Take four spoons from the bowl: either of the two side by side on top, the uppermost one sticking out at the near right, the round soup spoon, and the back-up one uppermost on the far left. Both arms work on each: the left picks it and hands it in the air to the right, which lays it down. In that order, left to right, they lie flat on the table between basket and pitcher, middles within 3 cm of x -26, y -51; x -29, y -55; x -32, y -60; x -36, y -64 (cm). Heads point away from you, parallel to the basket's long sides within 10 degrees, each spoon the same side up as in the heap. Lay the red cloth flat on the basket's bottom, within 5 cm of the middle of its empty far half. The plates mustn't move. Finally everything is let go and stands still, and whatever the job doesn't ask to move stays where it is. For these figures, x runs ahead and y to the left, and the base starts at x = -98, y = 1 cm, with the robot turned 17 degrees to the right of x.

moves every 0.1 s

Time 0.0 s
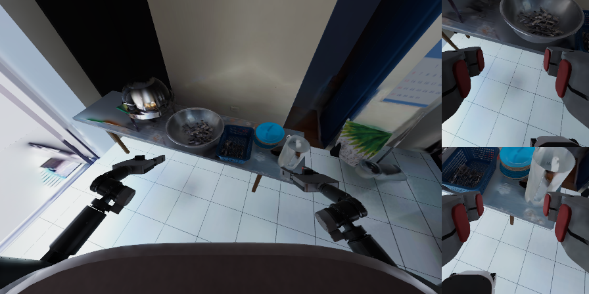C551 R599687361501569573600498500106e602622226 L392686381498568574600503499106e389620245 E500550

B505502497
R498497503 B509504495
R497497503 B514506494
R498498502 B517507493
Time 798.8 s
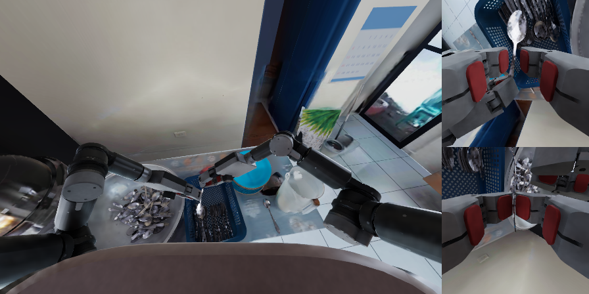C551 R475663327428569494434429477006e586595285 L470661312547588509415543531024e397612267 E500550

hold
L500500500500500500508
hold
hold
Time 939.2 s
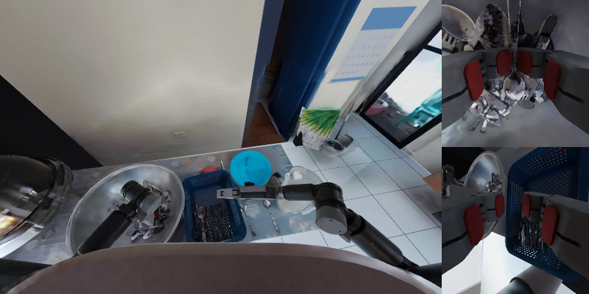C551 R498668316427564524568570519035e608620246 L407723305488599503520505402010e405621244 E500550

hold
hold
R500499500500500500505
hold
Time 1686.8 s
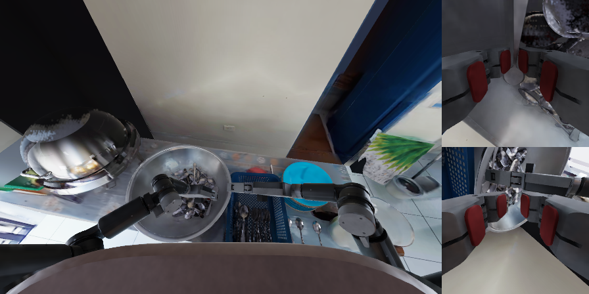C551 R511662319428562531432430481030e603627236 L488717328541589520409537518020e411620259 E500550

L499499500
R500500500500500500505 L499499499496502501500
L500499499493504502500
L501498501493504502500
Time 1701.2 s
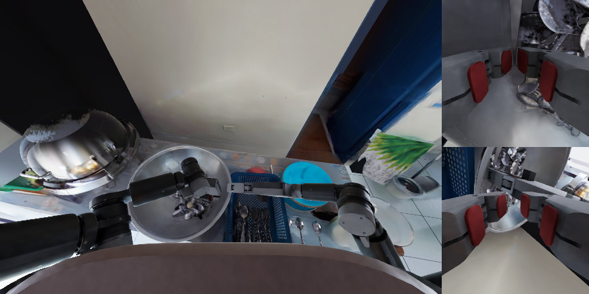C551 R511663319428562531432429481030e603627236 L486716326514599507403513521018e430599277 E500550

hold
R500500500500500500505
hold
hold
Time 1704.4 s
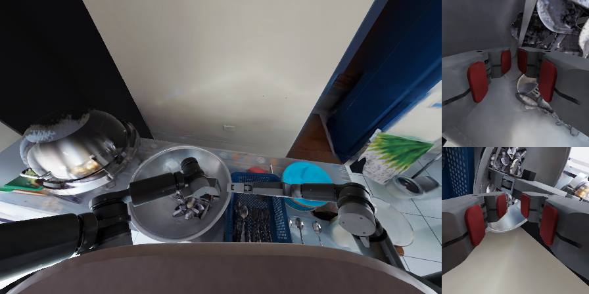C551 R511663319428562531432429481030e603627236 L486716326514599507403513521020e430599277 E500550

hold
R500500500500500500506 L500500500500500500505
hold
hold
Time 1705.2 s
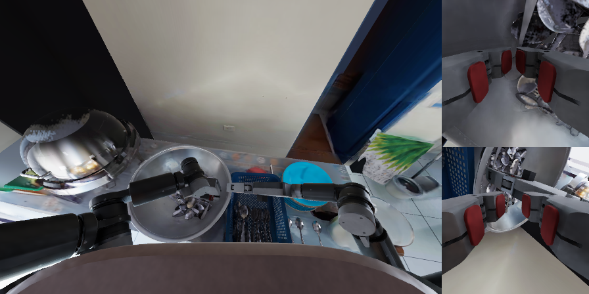C551 R511663319428562531432429481034e603627236 L486716326515599507403513521017e430599277 E500550

L500500499500500500505
hold
hold
hold
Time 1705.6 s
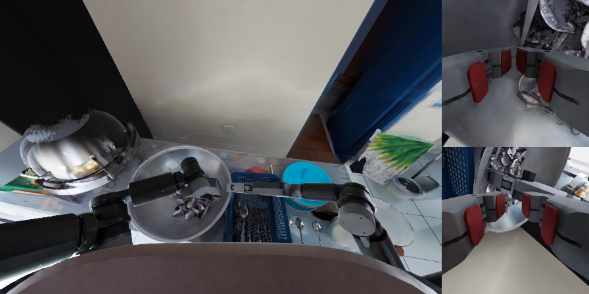C551 R511663319428562531432429481035e603627236 L487715326515599508403513521018e430599277 E500550

hold
hold
hold
L500500500500500500505
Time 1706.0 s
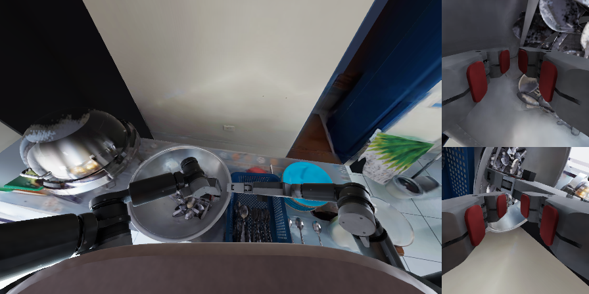C551 R511663319428562531432429481030e603627236 L487715326515599507403513521022e430599277 E500550

hold
hold
hold
hold
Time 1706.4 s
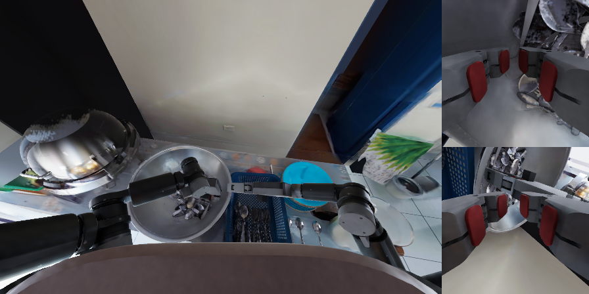C551 R511663319428562531432429481031e603627236 L487715326515599507403513521022e430599277 E500550

R500500500500500500507
hold
hold
R500500500500500500505
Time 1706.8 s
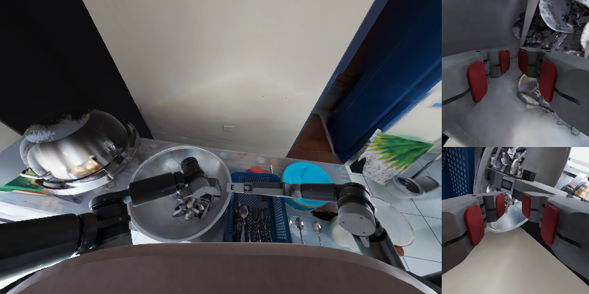C551 R511663319428562531432429481034e603627236 L487715326515599507403513521020e430599277 E500550

hold
hold
hold
hold
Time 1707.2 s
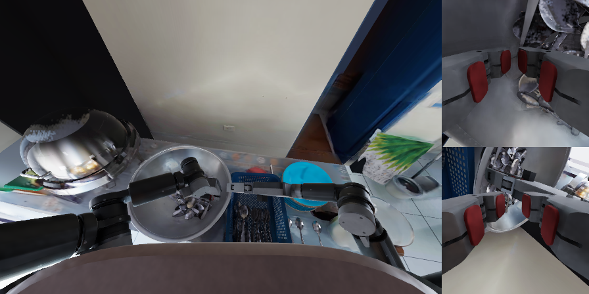C551 R511663319428562531432429481035e603627236 L487715326515599507403513521021e430599277 E500550

hold
L500500500500500500505
R500500500500500500505
L500497500
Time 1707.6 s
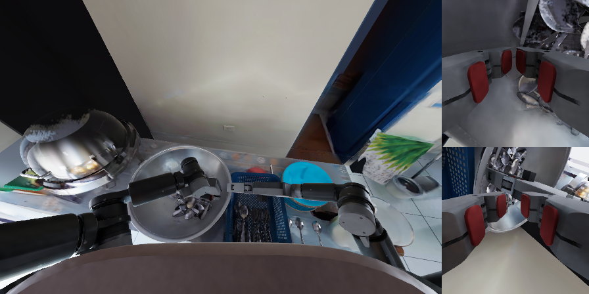C551 R511663319428562531432429481031e603627236 L487715326515599507403513521017e430599277 E500550

L500494500
R500501500500500500506 L500493500
L500492500
L499493498500502501500
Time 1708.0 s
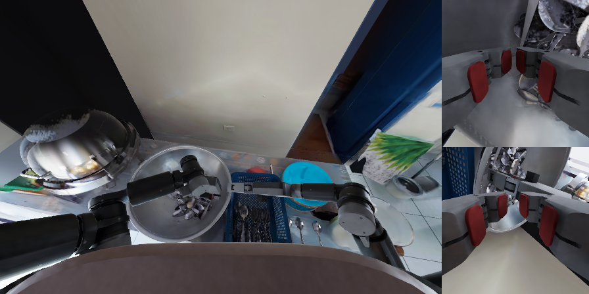C551 R511662319428562531432429481026e603627236 L487712326515599507403513521018e429600277 E500550

R500500500500500500507 L497495495500504502507
L498497495501504502500e502506494
L499499496501503501500e503506493
R500500500500500500506 L500500495500502501500
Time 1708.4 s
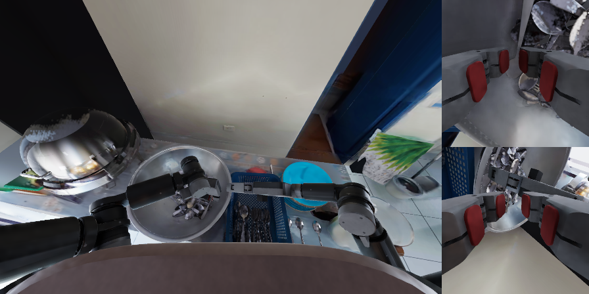C551 R511662319428562531432429481033e603627236 L486711324513599508404510526024e429602275 E500550

L499499497
L500499497500502501500
L499500497
L499499498501502501500
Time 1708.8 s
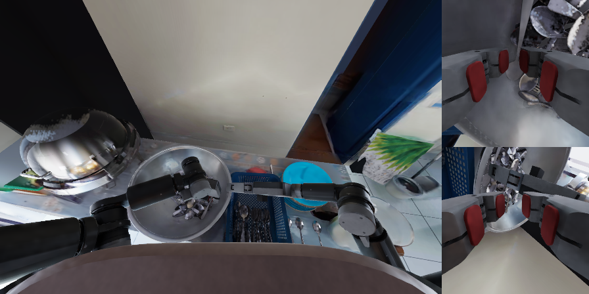C551 R511662319428562531432429481032e603627236 L485711323511599507405509529024e430602275 E500550

hold
L499500498500502501500
L499500498500502501505
L499500498
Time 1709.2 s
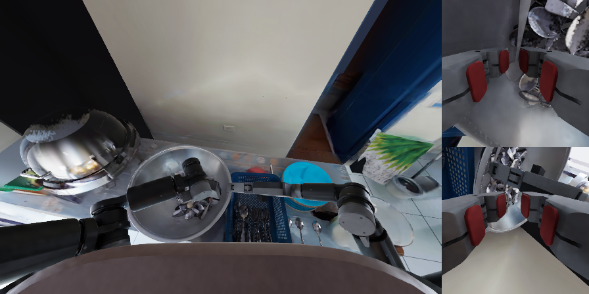C551 R511662319428562531432429481030e603627236 L485710322510599508405507531022e430602274 E500550

L499499497500501501500
L500499498e503503495
L499500498500502501500e503504494
L500500497
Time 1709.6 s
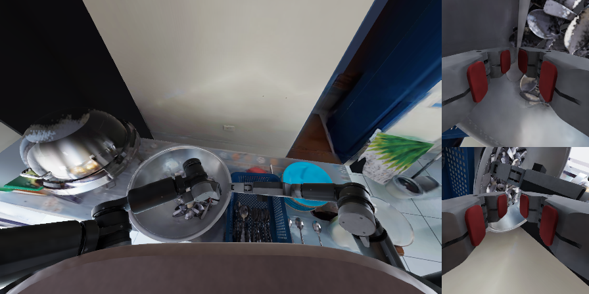C551 R511662319428562531432429481031e603627236 L485710321509599508406506533020e431603273 E500550

R500500500500500500507 L499499498501502500500
L499500498
hold
hold
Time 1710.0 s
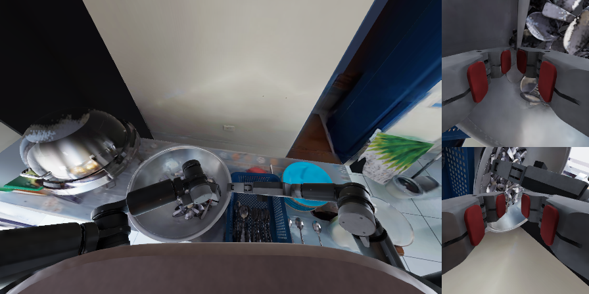C551 R511662319428562531432429481032e603627236 L484710320509599508406506534019e430604272 E500550

hold
hold
hold
hold
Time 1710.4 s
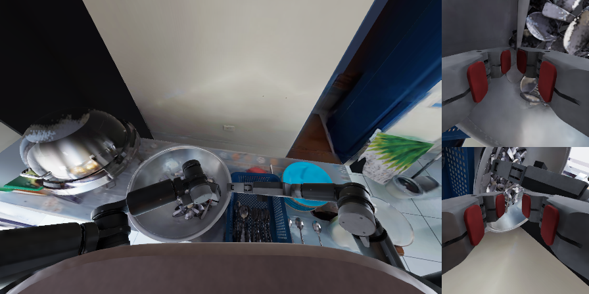C551 R511662319428562531432429481032e603627236 L484710320509599508406506534022e430604272 E500550

hold
hold
hold
hold
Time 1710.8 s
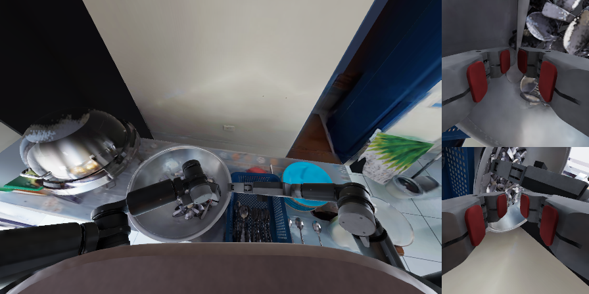C551 R511662319428562531432429481031e603627236 L484710321509599508406506534023e430604272 E500550

hold
hold
hold
hold
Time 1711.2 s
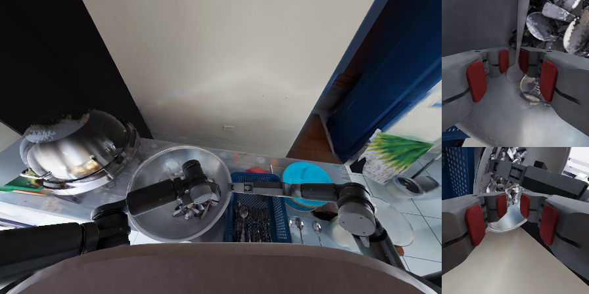C551 R511662319428562531432429481032e603627236 L484710321509599508406506534024e430604272 E500550

R500500500500500500506
hold
hold
hold
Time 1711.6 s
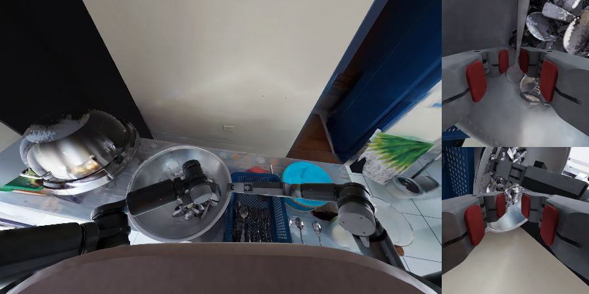C551 R511662319428562531432429481032e603627236 L484710320509599508406506534025e430604272 E500550

hold
hold
L500500500500500501506
hold
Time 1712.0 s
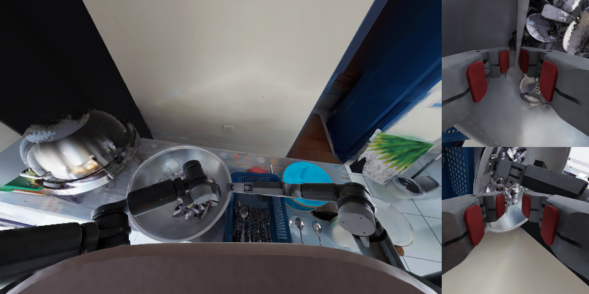C551 R511662319428562531432429481031e603627236 L484710320508599508406505534021e430604272 E500550

hold
hold
hold
hold
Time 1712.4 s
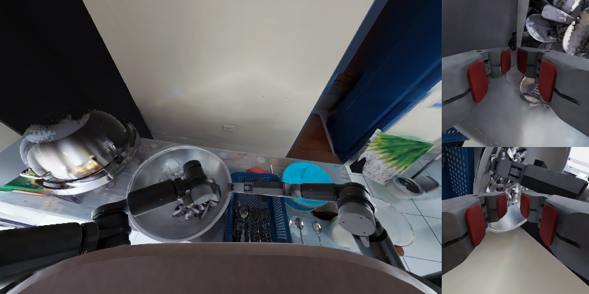C551 R511662319428562531432429481030e603627236 L484710320508599508406505534021e430604272 E500550

hold
hold
hold
hold
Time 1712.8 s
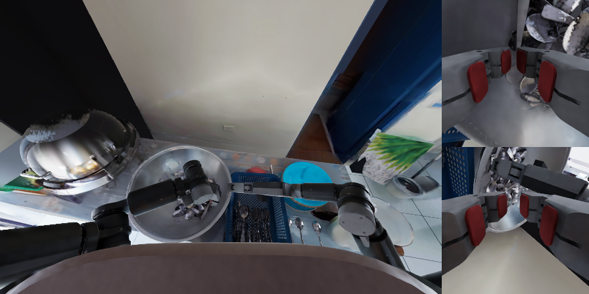C551 R511662319428562531432429481031e603627236 L484710320508599508406505534022e430604272 E500550

R500501500500500500507 L501500500500500500505
hold
hold
R500500500500500500506
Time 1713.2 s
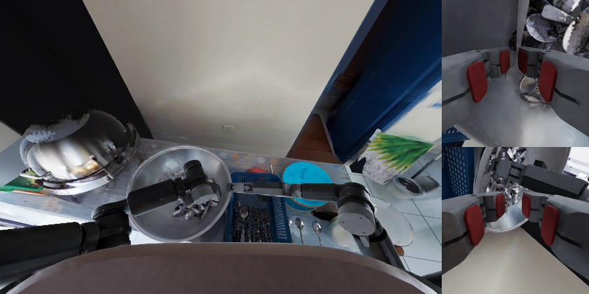C551 R511662319428562531432429481034e603627236 L484710320508599508406505534023e431604272 E500550

hold
hold
hold
L500500500500500499505
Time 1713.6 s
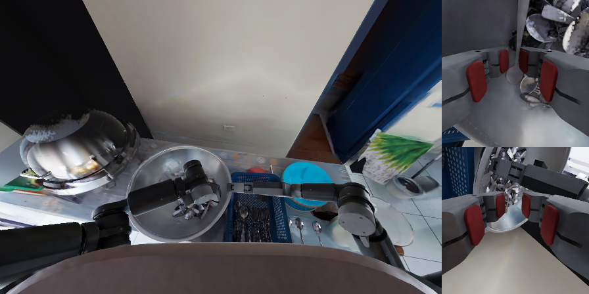C551 R511662319428562531432429481034e603627236 L484710320508599508406505534024e431604272 E500550

hold
hold
hold
L500500500500500500505
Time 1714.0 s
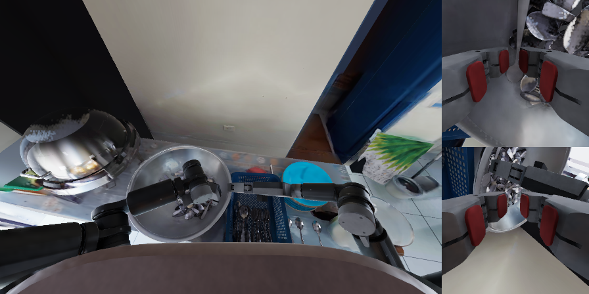C551 R511662319428562531432429481028e603627236 L484710321509599508406505534024e430604272 E500550

hold
hold
hold
hold
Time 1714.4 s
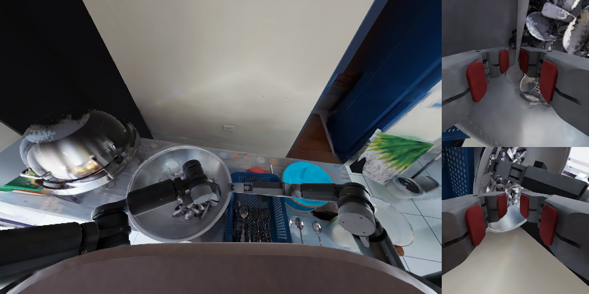C551 R511662319428562531432429481031e603627236 L484710321508599508406505534022e430604272 E500550

R501500500500500500507
hold
hold
hold
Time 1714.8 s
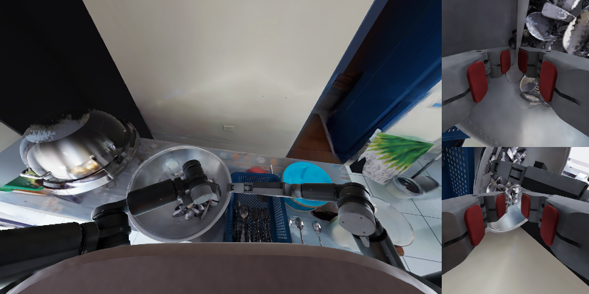C551 R511663319427562531432429481033e603627236 L484710321508599508406505534020e430604272 E500550

hold
L500500500500500500505
hold
R500500500500500500505
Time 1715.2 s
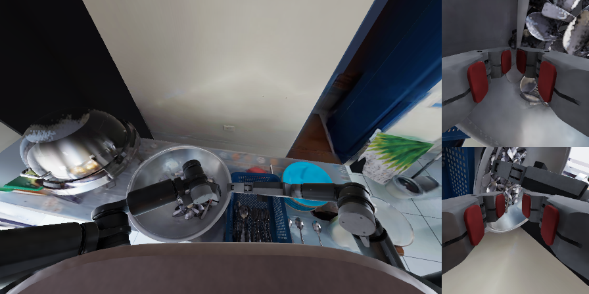C551 R511663319428562531432429481035e603627236 L484710321508599508406505534019e430604272 E500550

hold
hold
R500500500500500500507
hold
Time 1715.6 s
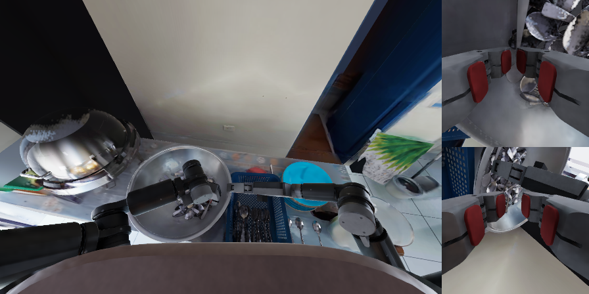C551 R511663319428562531432429481030e603627236 L484710321508599508406505534021e430604272 E500550

L500500500500500500506
R500501500500500500506
hold
hold
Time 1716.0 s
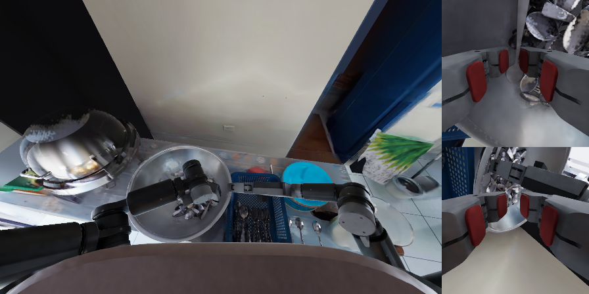C551 R511662319427562531432429481030e603627236 L484710321509599508406505534024e430604272 E500550

hold
hold
hold
hold
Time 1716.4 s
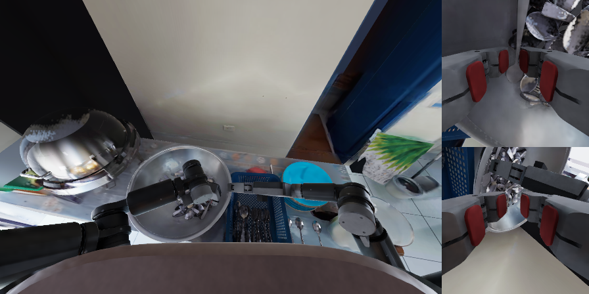C551 R511662319427562531432429481032e603627236 L484710321509599508406505534023e430604272 E500550

R500500500500500500505
hold
L499500500497501496539
L499498501495501491533
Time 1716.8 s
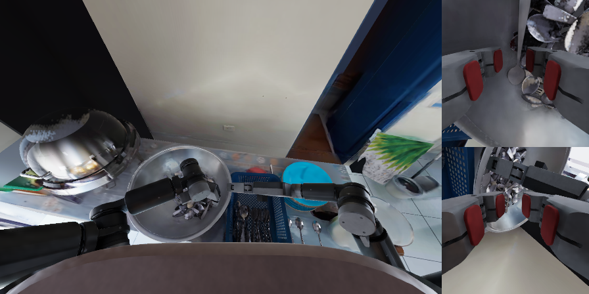C551 R511663319427562531432429481035e603627236 L484710320513599505407510535052e428605273 E500550

L497498503495500489511
L498498502495501489500
L498498502494501489505
L498498502494501489500
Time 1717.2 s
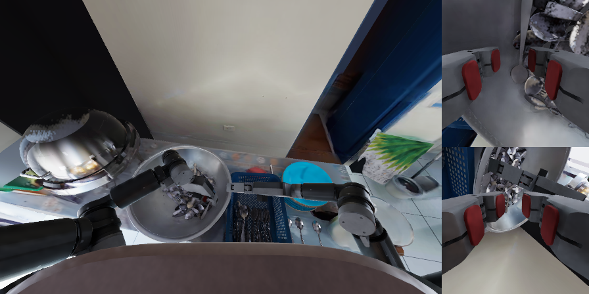C551 R511663319427562531432429481031e603627236 L484709320530595497411529536053e418607275 E500550

L498497504495500490500e476494513
L497498502495500490506e476491515
L496499503497501494500
L498500502
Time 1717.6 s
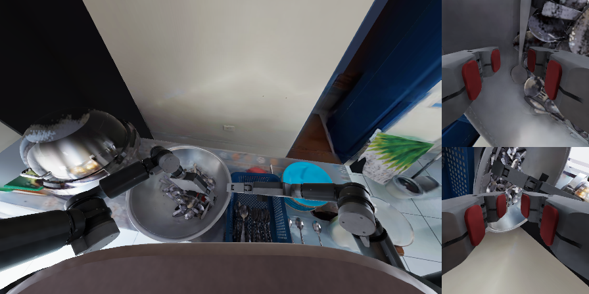C551 R511663319427562531432429481030e603627236 L483709321540591491415541534056e411604279 E500550

L500500501500500500507
R500500500500500500505
hold
L500500500500500500506
